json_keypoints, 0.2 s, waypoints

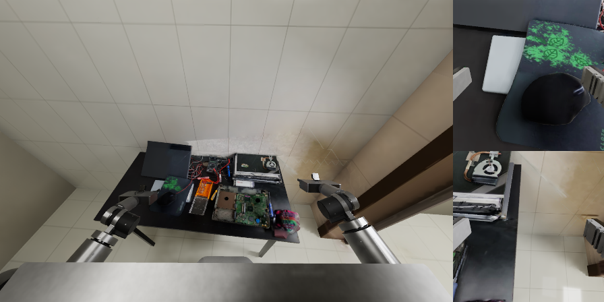R 537 -447 236, 74 -5 -67, -5 -100 2, 78. L 509 425 166, 74 1 -67, 1 -100 0, 78. Base. Camera 80 1 903, 72 0 -70, 0 -100 1
{"right": {"points": [448.0, -440.6, 316.0, 539.5, -397.9, 234.9, 535.0, -495.3, 237.1]}, "left": {"points": [419.9, 424.0, 246.1, 509.7, 376.5, 165.8, 508.7, 474.0, 166.2]}, "base": [0.0, 0.0, 0.000]}

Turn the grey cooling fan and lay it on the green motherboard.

{"right": {"points": [448.1, -440.5, 316.2, 539.6, -397.7, 235.0, 535.1, -495.2, 237.3]}, "left": {"points": [419.9, 424.0, 246.1, 509.7, 376.5, 165.8, 508.7, 474.0, 166.3]}, "base": [10.1, 1.1, -0.001]}
